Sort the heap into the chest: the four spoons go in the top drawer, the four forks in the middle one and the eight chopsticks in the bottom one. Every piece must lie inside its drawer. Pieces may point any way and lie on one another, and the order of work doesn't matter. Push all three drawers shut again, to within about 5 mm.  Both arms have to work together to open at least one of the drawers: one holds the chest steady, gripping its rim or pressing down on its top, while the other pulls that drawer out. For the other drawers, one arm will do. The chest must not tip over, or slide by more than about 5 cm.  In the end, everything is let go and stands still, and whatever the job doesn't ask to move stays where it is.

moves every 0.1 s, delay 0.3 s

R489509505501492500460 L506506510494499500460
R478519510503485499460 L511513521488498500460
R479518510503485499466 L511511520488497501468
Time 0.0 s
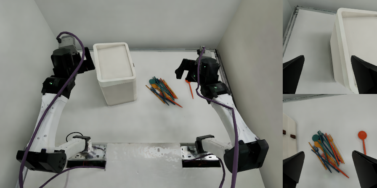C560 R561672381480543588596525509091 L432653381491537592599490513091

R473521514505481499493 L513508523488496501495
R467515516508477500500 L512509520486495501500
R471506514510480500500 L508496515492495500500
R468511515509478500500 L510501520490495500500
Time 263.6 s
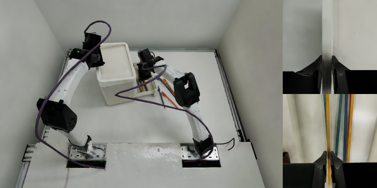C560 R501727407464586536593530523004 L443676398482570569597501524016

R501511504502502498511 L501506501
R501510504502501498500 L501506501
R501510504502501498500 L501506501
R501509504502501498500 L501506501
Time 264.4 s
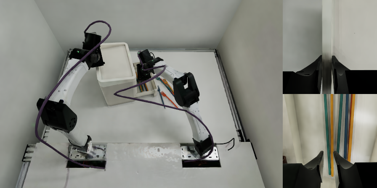C560 R501729407463586536593530524016 L443676398482570569597501524016

R501510503502501498500 L501506501
R501510503502501498500 L501507501
R501510503502501498500 L500506501
R501509503502501498500 L500506501
R502508503 L500506501
R501507503 L501506501
R501507503 L501506501
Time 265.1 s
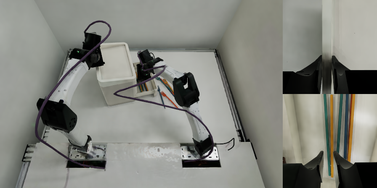C560 R501729407463586536593530524016 L443676398482570569597501524016

R501507502 L501506501
R501507502 L500506501
R502507502 L500506501
R502507502 L500506501
R502507502 L501507501
R501506502 L500506501
R502506502 L500506501
R501506502 L500507501
R501506501 L501506501
R501505501 L501506501
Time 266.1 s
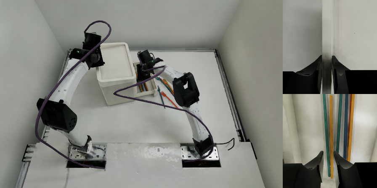C560 R501730407464585537593529524016 L443676398482570569597501524016

R501505501 L501506501
R501505501 L500506501
R501505501 L500506501
R501504501 L500506501
R501504501 L501506501
R500504501 L501506501
R500504501 L501506501
R500503501 L500506501
R500503501 L500506501
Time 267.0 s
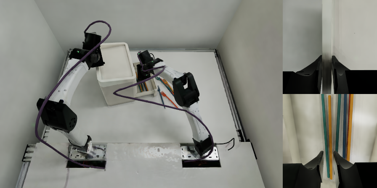C560 R501730408464586538593529523016 L443676398482570569597501524016

R500502501 L500506501
R500502501 L501506501
R502485502 L501506501
R504468502 L501506501
R510450504 L501506501
R515434506 L501506501
R530442508 L500506501
R543455507 L500506501
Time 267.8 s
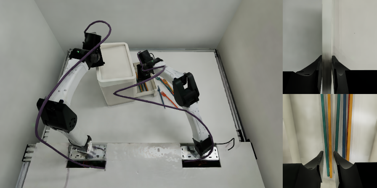C560 R501728407465586537593528523016 L443676398482570569597501524016

R551467506 L500506501
R552467507502495501500 L501506501
R548464507507488505500 L501506501
R531465502508487506500 L501506501
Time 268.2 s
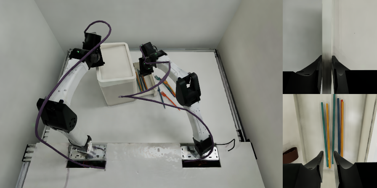C560 R507718411467586538594527521016 L443676398482570569597501524016

R517465502512482508500 L500506501
R509468505516479509500 L500506501
R501470503518475511500 L500506501
R495468503519473513500 L501506501
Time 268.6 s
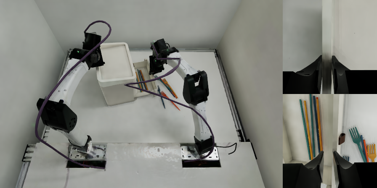C560 R522716413464586536593528525016 L443676398482570569597501524016

R491463505521472514500 L501506501
R490461507523471515500 L501506501
R489461505523471515500 L500506501
R488462503523471515500 L500506501
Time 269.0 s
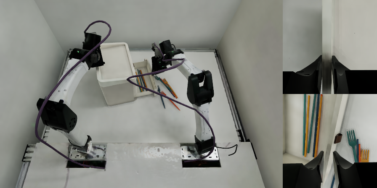C560 R523716412452581535585531543016 L443676398482570569597501524016

R486462502522471515516 L500506501
R486462500522471516516 L501506501
R485462499522471516512 L501506501
R486465498522471516500 L501506501
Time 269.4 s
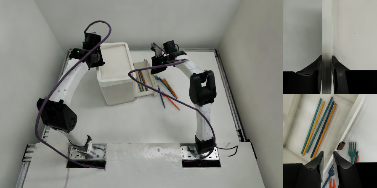C560 R521714414437570532569532565018 L443676398482570569597501524016

R486469496521471515500 L500506501
R486473496520470515500 L500506501
R486477495519470514500 L500507501
R485480497519470514500 L501506501
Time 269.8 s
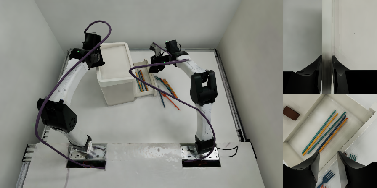C560 R518710414423558526548527583032 L443676398482570569597501524016

R484484494517471514500 L501506501
R483486490515471514500 L501507501
R477492486512473513500 L500507501
R472496484509475511500 L500506501
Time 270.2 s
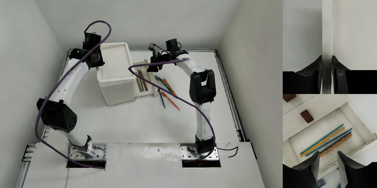C560 R514706414413547514524515596032 L443676398482570569597501524016

R474498483506480509500 L500506501
R473498481503484508500 L500506501
R477497481500488507500 L501506501
R481494485500491506500 L501506501
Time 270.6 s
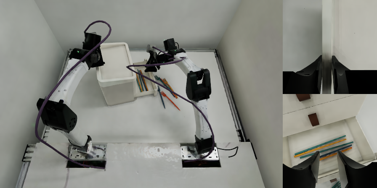C560 R509708415408539501502504600032 L443676398482570569597501524016

R485494489500492506500 L501506501
R487494491500493506500 L500506501
R488492493500494506500 L500506501
R488492492500494506500 L500506501
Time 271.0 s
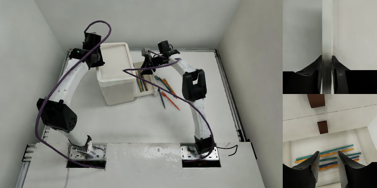C560 R502711411408538493493503600032 L443676398482570569597501524016

R487491493500494506500 L501506501
R487491493500494506500 L501506501
R489490494500495506500 L501506501
R492488495500495506500 L500506501
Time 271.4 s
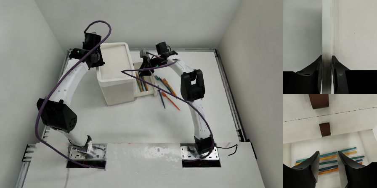C560 R500713410408538491491503600032 L443676398482570569597501524016

R495486496500496506500 L500506501
R496486496500496506500 L500506501
R496487495500496505500 L501506501
R496487495500496506500 L501506501
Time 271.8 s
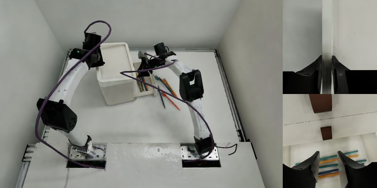C560 R498714409408538489490503599032 L443676398482570569597501524016

R496487495500496506500 L501506501
R496487495500496506500 L500506501
R496487495499496505500 L500506501
R497487494499496505500 L500506501
R497488495499496505500 L501507501
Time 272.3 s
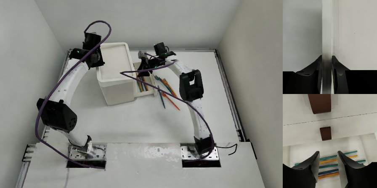C560 R497713410408538490490502599032 L443676398482570569597501524016

R498490494499497504500 L501506501
R498491495499497504500 L500506501
R498491495499497504500 L500506501
R498491495499497503500 L500506501
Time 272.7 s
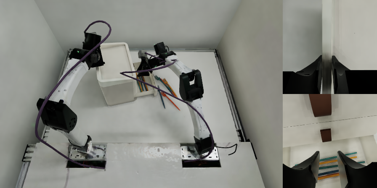C560 R497712409408537489489502599032 L443676398482570569597501524016

R498491495499497503500 L501506501
R498492495499497503500 L501506501
R498492495499497503500 L501506501
R498492495499497503500 L500506501
R498492495499497503500 L500506501
R498492495499497503500 L500506501
R498492495499497503500 L501506501
R498492496499497503500 L501506501
R499495497499498502500 L501506501
R500499497 L500507501
R500501498 L500506501
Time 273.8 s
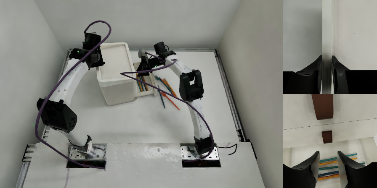C560 R497711409407535488487502599032 L443676398482570569597501524016

R500502498 L500506501
R501502498 L501506501
R498502498 L501507501
R494501498 L501507501
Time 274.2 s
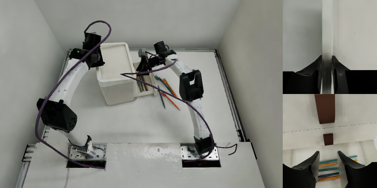C560 R496710409407534486486502599032 L443676398482570569597501524016

R493501498 L500506501
R491501498 L500506501
R491501499 L500506501
R492501501 L501506501
R492501502 L501506501
R492501502 L501506501
R492501502 L500506501
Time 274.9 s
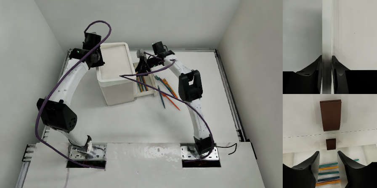C560 R494709407407534485485501599032 L443676398482570569597501524016

R492501503 L500506501
R491501503 L501506501
R492501504 L501506500
R492501504 L501506501
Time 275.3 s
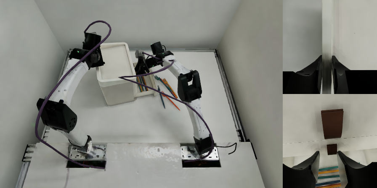C560 R492709407407533484484502599032 L443676398482570569597501524016

R490501504 L500506501
R500500500500500500500 L500506501
L500506501
L501506501
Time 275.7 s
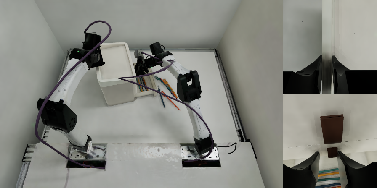C560 R491709406407533484484504599032 L443676398482570569597501524016

L501506501
R498500503500501500500 L501506501
R497500507501502500500 L500506501
R497500506 L500506501
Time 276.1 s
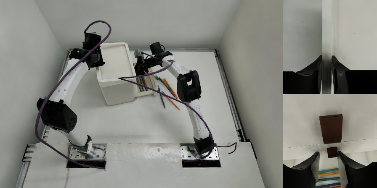C560 R491709406407533484485504599032 L443676398482570569597501524016

R497500506 L501506501
R498500505 L501506500
R498500505 L501507501
R498499505 L500506501
